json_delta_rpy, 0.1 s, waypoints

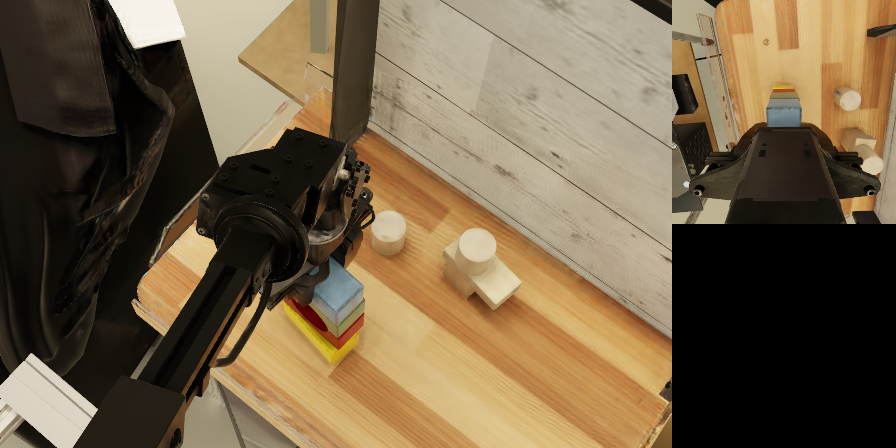R 248 85 115, 0 1 -100, 100 -9 0, 28. Camera 58 -83 770, 32 25 -91, 62 -78 0

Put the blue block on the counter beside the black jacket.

{"arm": {"position": {"x": -2.5, "y": 30.8, "z": 16.4}, "grip": 0.38}}
